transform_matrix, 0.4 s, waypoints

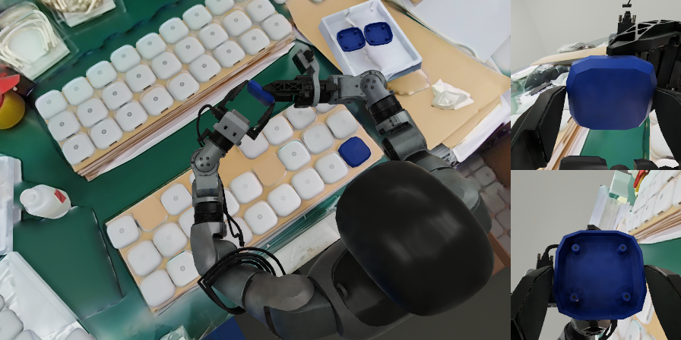R 375 -16 150, 41 90 11, 30 -2 -95, 65. L 373 2 155, 37 -92 13, -87 -39 -30, 64. Camera 97 150 758, 23 -11 -97, -48 -88 -1
right matrix: 0.861 0.298 0.411 0.375 -0.426 -0.016 0.904 -0.016 0.276 -0.954 0.114 0.150; gripper: 0.065
left matrix: -0.329 -0.867 0.373 0.373 -0.002 -0.394 -0.919 0.002 0.944 -0.303 0.128 0.155; gripper: 0.064

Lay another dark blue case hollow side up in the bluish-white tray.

right matrix: 0.864 0.294 0.408 0.376 -0.422 -0.018 0.906 -0.014 0.274 -0.956 0.109 0.150; gripper: 0.049
left matrix: -0.339 -0.866 0.366 0.373 0.004 -0.391 -0.921 0.000 0.941 -0.311 0.136 0.157; gripper: 0.075
